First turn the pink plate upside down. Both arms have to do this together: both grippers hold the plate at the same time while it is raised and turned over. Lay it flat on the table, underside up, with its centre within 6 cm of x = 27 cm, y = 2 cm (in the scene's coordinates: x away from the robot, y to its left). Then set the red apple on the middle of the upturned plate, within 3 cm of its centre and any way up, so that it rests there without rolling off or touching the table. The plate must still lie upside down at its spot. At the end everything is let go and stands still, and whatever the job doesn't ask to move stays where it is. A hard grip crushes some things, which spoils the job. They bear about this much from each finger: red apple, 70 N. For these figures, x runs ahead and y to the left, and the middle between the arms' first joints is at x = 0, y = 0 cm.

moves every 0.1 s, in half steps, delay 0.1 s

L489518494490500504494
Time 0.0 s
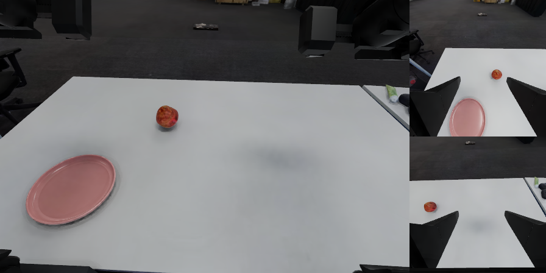C543 R560534344502567574600502496087 L435529348502561579600500497086

L478536489481500505495
L460558480469498507489
L449576473461498508491
L442584468456496505488
L439588469456494503493
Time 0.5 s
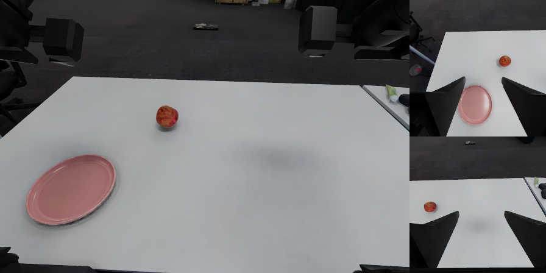C543 R560534344502567574600502496086 L426542343497578562600505499066

L439586471457494499488
L439586469459494494493
L439586469460494490488
L440586469462494488493
L441586471463494485488
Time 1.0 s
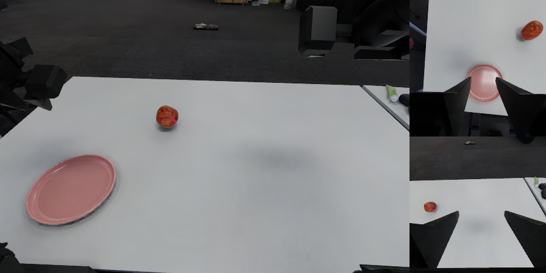C543 R560534344502567574600502496086 L411564335499596530600501503042

L442586468463492482493
L445584470464494477487
L447582472465496473491
L453578473467498471494
L460572474469498468500
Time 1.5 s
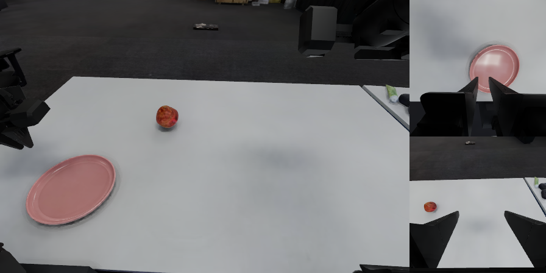C543 R560534344502567574600502496086 L397585327517599498598483511020

L472562476470502466500
L481556479474504464500
L490542485479504467500
L496532488483504470500
L503520491489504479500
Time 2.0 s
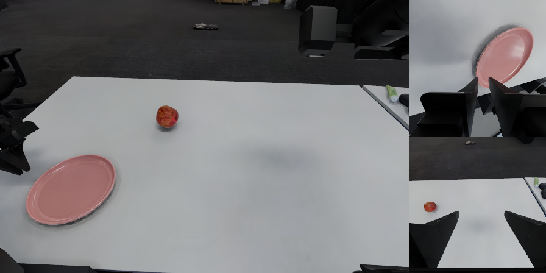C543 R560534344502567574600502496086 L392600322544587476590459516019

L505512495492504485500
L502504500495502493500
hold
hold
hold
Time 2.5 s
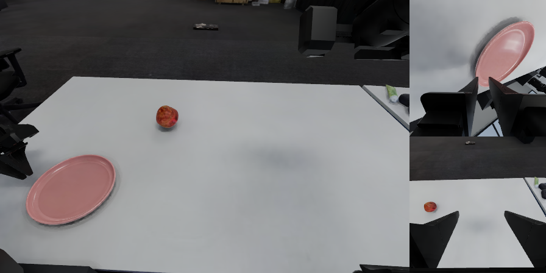C543 R560534344502567574600502496086 L392602321551581471586452517019

hold
L500502498
L499506496
L501508494
L501508494
L501508496
L499506496
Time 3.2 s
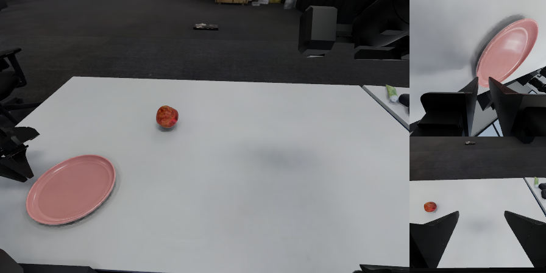C543 R560534344502567574600502496086 L392603320551581471586452517019

L499506496
L501508494
L501508494
L501508494
L501506496
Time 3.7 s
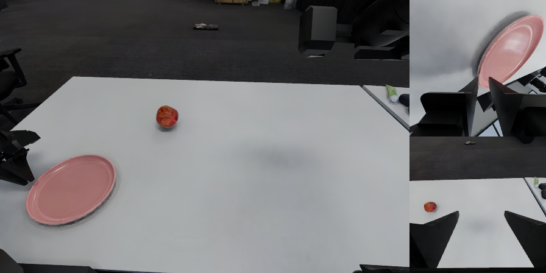C543 R560534344502567574600502496086 L393605319551581471586452517019

L501506496
L499506494
L501508494
L501508496
L501506496
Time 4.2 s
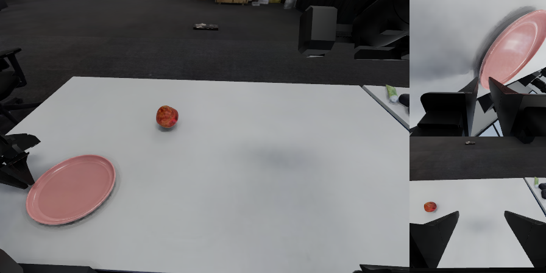C543 R560534344502567574600502496086 L393607318551581471586452517019

L501506496
L503508495
L504508497
L502506498
L504504497
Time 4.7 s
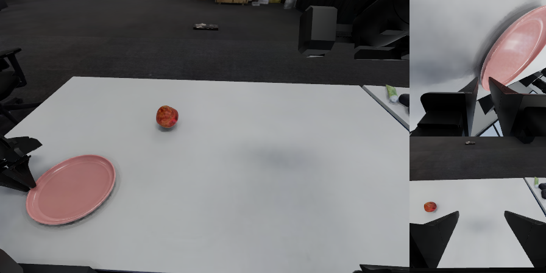C543 R560534344502567574600502496086 L393609317551581471586452517019

L506506497
L506506497
L504508499
L502506500
L504504497
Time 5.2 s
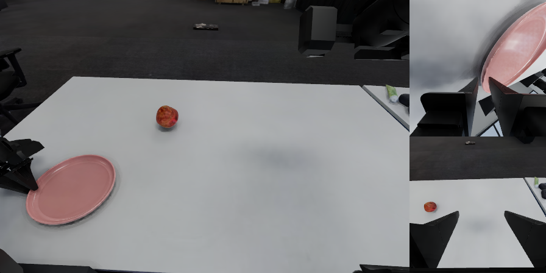C543 R560534344502567574600502496086 L394610316551581471586452516019

L506506497
L506506497
L504504499
L504504499
L504506497
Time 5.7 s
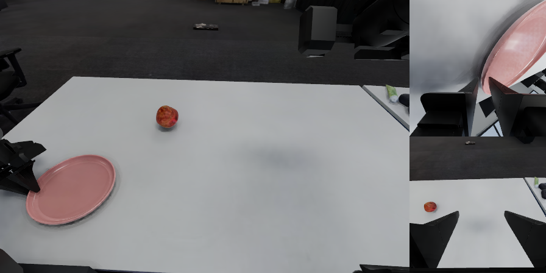C543 R560534344502567574600502496086 L395612316551581471586452516019

L500500500
L500500500
hold
hold
hold
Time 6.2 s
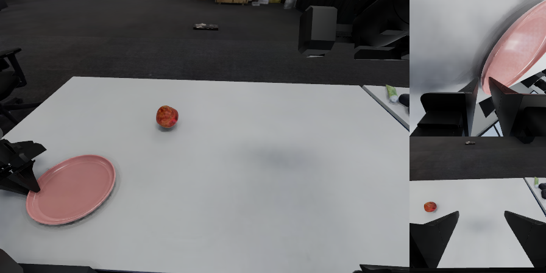C543 R560534344502567574600502496086 L395612316551581471586452516019

L500502500500500500480
L500502500500500500481
L502500500500500500492
L500500500500500500492
L500500500500500500492
R491516497492494499495 L515498504502504500493
R481534493484490500495 L533498503500508500493
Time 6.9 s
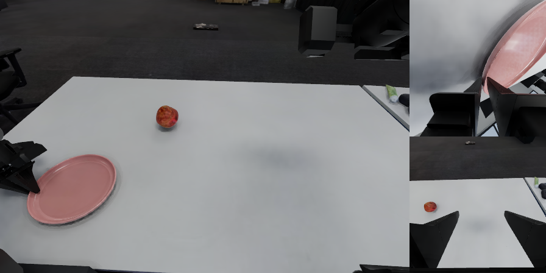C543 R560535344502568574600502496085 L395612316551581471586452516007

R468558489472482500487 L556498506500516500493
R460572488465478499494 L570498507500518500493
R453580487462474500487 L574498509500520500493
R451578485462474502495 L574500509500518500493
R451580485462474502486 L574500509500518500493
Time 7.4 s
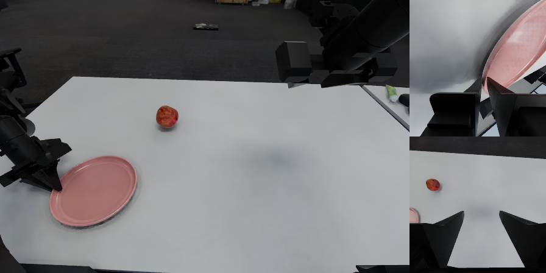C543 R551551340491585552599504512062 L410611317546581464587451503007

R451584485464474502500 L576498508500518500493
R451584485464474502486 L576498508500520500493
R451584485464474502500 L577500510500520500493
R451582485464476504486 L578500510500520500493
R451582485462476504500 L580500510500520500493
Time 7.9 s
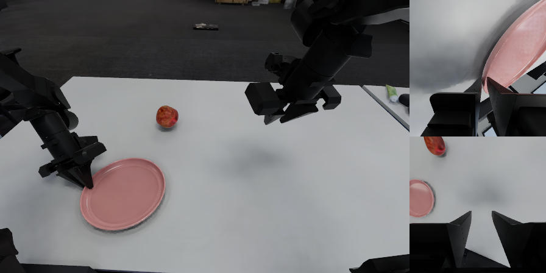C543 R538571336480596519594513531038 L429611319540581456587451488007

R453580485462476504486 L582500509500520500493
R455578485462476502500 L582498509502520500493
R459574484460478504491 L586500509502520502493
R459570482460480504500 L588500509500520502493
R465564481458484504500 L593500510500522500493
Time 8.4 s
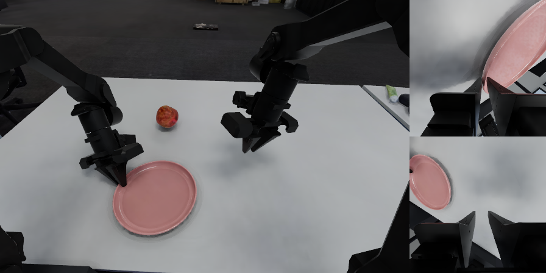C543 R527591332477596482586529542019 L450611321531581450583452473007

R467560483458484504500 L593500512500522500493
R475546484462488506500 L584500509500520500493
R483536484466492505500 L574500507500516500493
R490522489476496504500 L554500506500512500493
R495514491482498503500 L541500504500510500493
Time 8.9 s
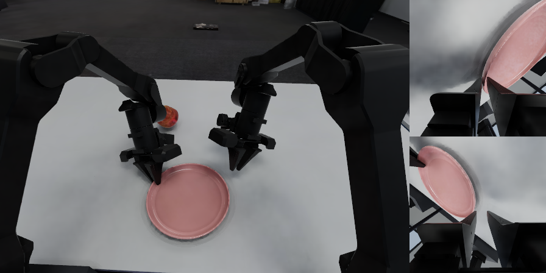C543 R521603328476584451580546539019 L471612323522581446578452459007

R497506496490498502500 L521500503
L506498501
hold
hold
hold
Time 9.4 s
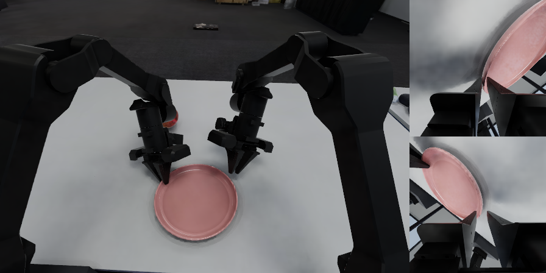C543 R520604327476580445579549537019 L475612324520581445576452457007

hold
R498504498
R497506496
R499506494
R499506494
R497506496
R497506496
R499508494
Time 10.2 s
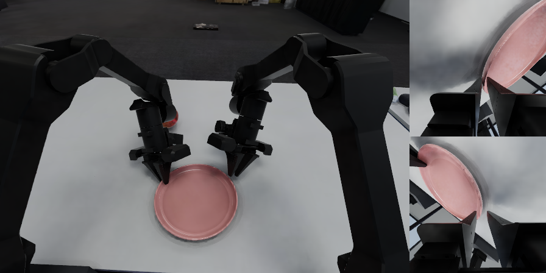C543 R520606326476580445579549537019 L475612324520581445576452457007

R499508494
R499506496
R497506494
R499506494
R499506494
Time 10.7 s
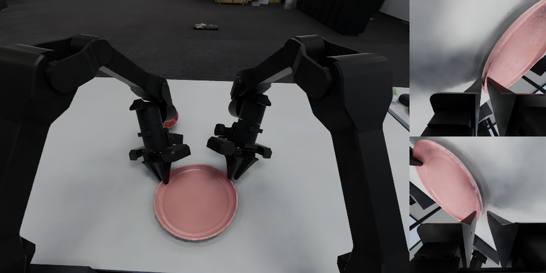C543 R520608325476580445579549537019 L475612324520581445576452457007

R497506496
R497506494
R497508494
R497506494
R499506494
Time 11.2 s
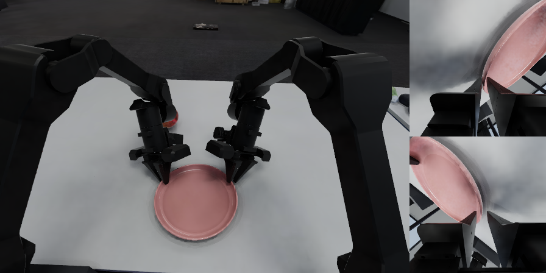C543 R519610324476580445579549537019 L475612324520581445576452457007

R499506496
R497506496
R497506496
R497508494
R497506494
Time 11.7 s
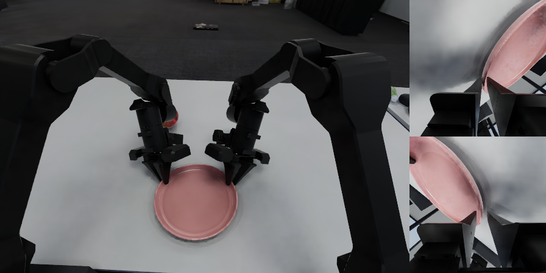C543 R519611323476580446579549537019 L475612324520581445576452457007

R499506494
R499506494
R500500500
R500500500
hold
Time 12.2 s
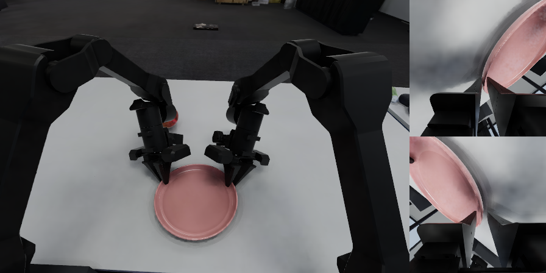C543 R518612323476581446579549537019 L475612324520581445576452457007

hold
hold
R500502498500500500480
R500500498500500500480
R500500500500500500494
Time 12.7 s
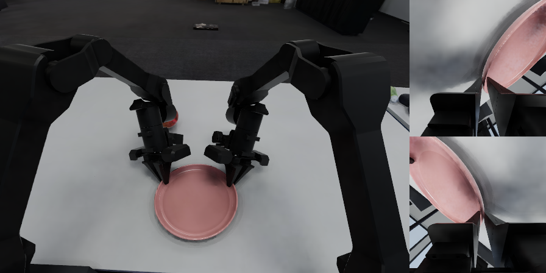C543 R518612323475580446579549537005 L475612324520581445576452457007

hold
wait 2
R500486500502500500496 L500488500
R500472500504500499496 L500474500502500500493
R501452504512500500496 L501452506512500500493
R501438506518502499496 L501438508520500499493
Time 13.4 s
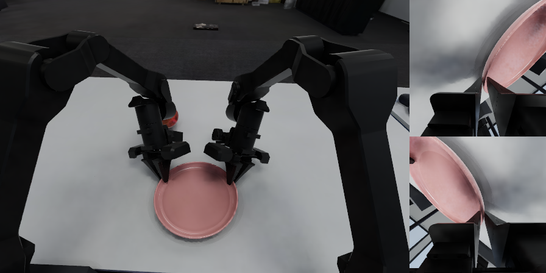C543 R518609323475582448579548538005 L475608324520582446576452456007

R502428510530502497496 L502428512532500499493
R500424514540500498496 L500424514540500500493
R501428518544500499496 L499428516544500499493
R500434516544500499496 L500434516544500497493
R500440516542500498496 L501440518544500499493
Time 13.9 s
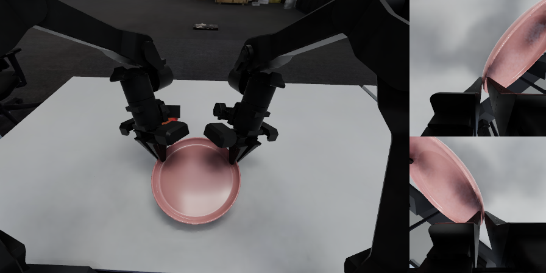C543 R518591326477594474580534550005 L475591327521594473576467443007

R501442518544500499496 L501442520544500499493
R501446518544500499496 L501448520544500497493
R501450518544500497496 L499450520544500497493
R501454520542500498496 L499454520544500499493
R501456518542500499496 L501456520544498499493
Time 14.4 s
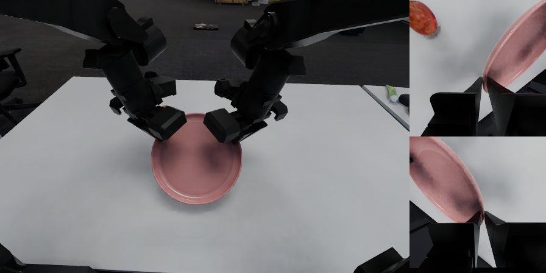C543 R518578331479597511580511559005 L475578332522597509575489435007

R501462518544500499496 L501462520544498499493
R501466518544500499496 L499466520544500499493
R501472518544500497496 L499470518544500499493
R500474516544500497496 L499472518544500497493
R500480516544500499496 L501478518544500497493
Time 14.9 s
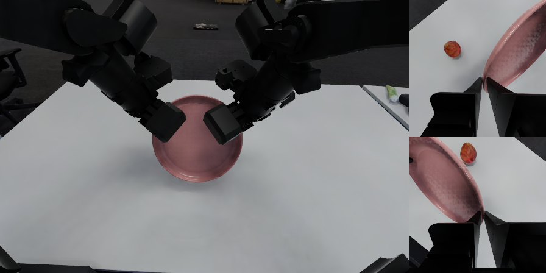C543 R518570336480586547580487559005 L475570336523586545575513435007

R502484514542498499496 L501482518544500499493
R502490512542498498496 L500488514544500499493
R502494512544500497496 L500492512544500499493
R499500508544500499496 L498500510544500499493
R499504506544500499496 L500502510544500499493
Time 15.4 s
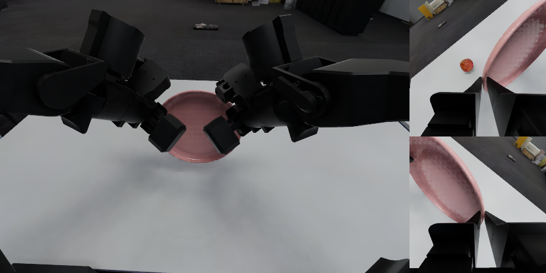C543 R519567339481563575579464550005 L475567340525563574575536444007

R501510504544500497496 L499508506546500497493
R501514504544500497496 L499512504546500497493
R500534502542500499496 L498532502544500499493
R500550500542500499496 L500546502544500499493
R501554496534500499496 L499550496534500499493
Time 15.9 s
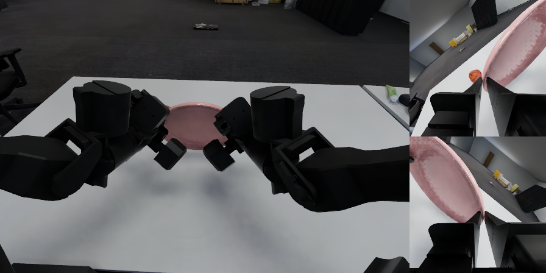C543 R519573341481530593578447533005 L475573342526531592575553461006

R501548492524498498496 L501546492524500498493
R498536486513496494496 L502536486515504504494
R499530478505492491496 L501526482507508509494
R496522474502486486496 L501520478502512514494
R500526474499484480496 L502522473499516518494
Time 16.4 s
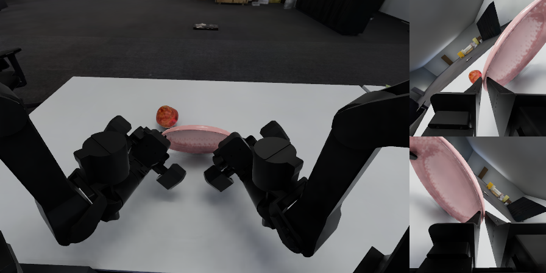C543 R518582338478517596574439527005 L475583339529516594572561467006

R496522474496482476496 L500520474499518522494
R496522474496482474495 L502520473498518527494
R498522474496482472495 L500522474498518529494
R498524474497482470494 L500522474499518531494
R496522476500484472494 L501522478500518528493
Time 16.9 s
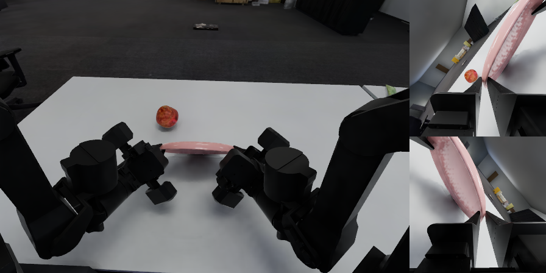C543 R518587332468524592556427539007 L475587333538523589554573458007

R499520480500486476493 L501522480502514524493
R500512488501486478518 L500510488503512522518
R501502494501488478518 L499502492503512522518
R499498494503488477532 L499496496505512521532
R497496496503488481513 L504496497505512519513
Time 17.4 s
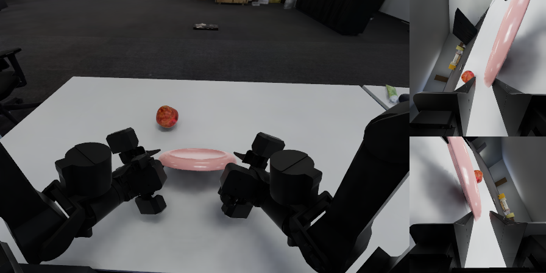C543 R518590328463532587534417545032 L475590329544531584531583453031

R494496499505488481522 L506496497505512517522
R490496498503486481512 L508498497505512517513
R491498497503486481522 L508496497505514517521
R491498497503486483513 L510496498505514517513
R489500496503484483521 L512500496503516518520
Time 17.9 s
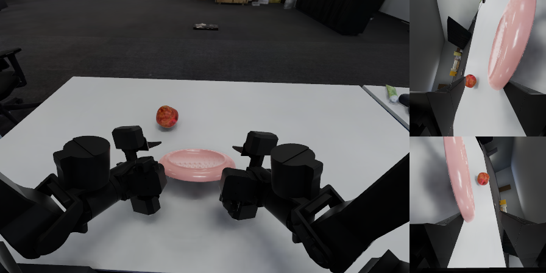C543 R517590327459536584516412545070 L476589328548535581513588454069

R487502496501482482511 L513504492503518518512
R485514492498478476506 L511516490502522524506
R482524489498474474500 L516524487500526526500
R484530486496474472500 L516530487496528529500
R484530488496474472500 L516532485496526529500
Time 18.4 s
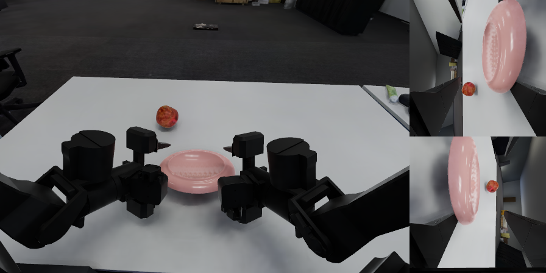C543 R513593325451545575490412547085 L479593326554545571488588454086

R484532490494476473500 L514532488496524527500
R486534490494476475500 L514532488496524525500
R489530492495480479500 L509530493495520523500
R489524492493484483500 L509526493495516519500
R491520495494486487500 L507520495496514515500
